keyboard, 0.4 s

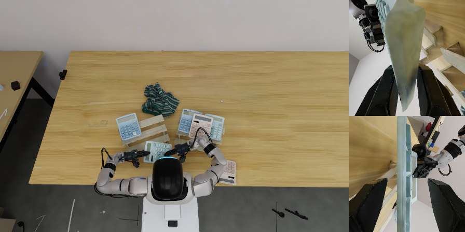R -45 1055 375, -91 35 -21, -24 -88 -42, 46. L -154 1071 390, 96 14 24, -24 84 48, 16. Camera 1192, 0 86 51, 100 0 0

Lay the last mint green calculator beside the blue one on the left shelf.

R> x44 L> x16
